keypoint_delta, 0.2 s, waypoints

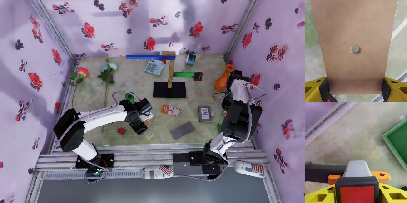R 423 837 455, 29 96 -3, -53 13 -84, 38. L -96 874 355, 9 99 8, 62 1 -78, 57. Camera 942, -2 86 51, 100 2 0

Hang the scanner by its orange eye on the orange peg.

R468455484510487521541493537 L440463465510496544508493511
